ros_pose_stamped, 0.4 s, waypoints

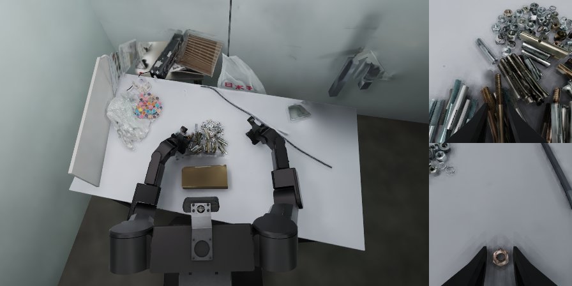R 555 -228 13, 50 41 -76, 63 -78 -1, 29. L 522 106 24, 57 -47 -67, -64 -77 -1, 21. Camera -5 -43 1144, 41 1 -91, -3 -100 -2
right_pose: {position: {x: 0.5550, y: -0.2279, z: 0.0132}, orientation: {x: -0.886, y: -0.312, z: -0.323, w: 0.117}}
right_gripper: {position: 0.0287}
left_pose: {position: {x: 0.5217, y: 0.1059, z: 0.0241}, orientation: {x: 0.858, y: -0.313, z: 0.384, w: 0.135}}
left_gripper: {position: 0.0209}

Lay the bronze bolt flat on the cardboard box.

right_pose: {position: {x: 0.5548, y: -0.2276, z: 0.0124}, orientation: {x: -0.885, y: -0.313, z: -0.323, w: 0.117}}
right_gripper: {position: 0.0230}
left_pose: {position: {x: 0.5226, y: 0.1060, z: 0.0241}, orientation: {x: 0.858, y: -0.314, z: 0.384, w: 0.136}}
left_gripper: {position: 0.0145}
